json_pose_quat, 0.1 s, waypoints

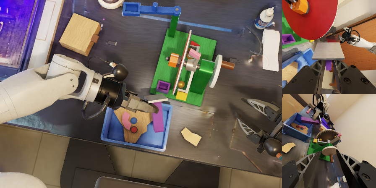R 321 -223 203, 53 79 -30, 65 -15 74, 49. L 289 -2 156, -10 -95 -31, -38 -25 89, 18. Camera 107 1 1068, 23 4 -97, 18 -98 0
{"right": {"position": [0.321, -0.223, 0.203], "rotation": [0.027, -0.477, -0.650, -0.591], "gripper": 0.049}, "left": {"position": [0.289, -0.002, 0.156], "rotation": [0.585, 0.786, -0.186, 0.072], "gripper": 0.018}}

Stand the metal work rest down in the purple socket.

{"right": {"position": [0.346, -0.230, 0.177], "rotation": [0.069, -0.500, -0.622, -0.599], "gripper": 0.050}, "left": {"position": [0.295, 0.001, 0.159], "rotation": [0.574, 0.777, -0.236, 0.104], "gripper": 0.000}}
